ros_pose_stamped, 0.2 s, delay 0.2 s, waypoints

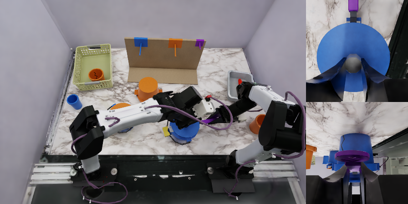R 213 -239 93, -12 52 -85, -98 -21 1, 18. L 183 -105 150, 14 -57 -81, -97 -23 0, 26. Camera -109 44 852, 49 -1 -87, -1 -100 0
right_pose: {position: {x: 0.2127, y: -0.2389, z: 0.0927}, orientation: {x: -0.747, y: 0.605, z: 0.215, w: 0.171}}
right_gripper: {position: 0.0179}
left_pose: {position: {x: 0.1833, y: -0.1055, z: 0.1500}, orientation: {x: 0.746, y: -0.589, z: 0.244, w: 0.191}}
left_gripper: {position: 0.0259}

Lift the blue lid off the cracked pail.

right_pose: {position: {x: 0.2128, y: -0.2401, z: 0.0927}, orientation: {x: -0.746, y: 0.605, z: 0.217, w: 0.173}}
right_gripper: {position: 0.0000}
left_pose: {position: {x: 0.1814, y: -0.1034, z: 0.1576}, orientation: {x: 0.742, y: -0.591, z: 0.248, w: 0.195}}
left_gripper: {position: 0.0000}
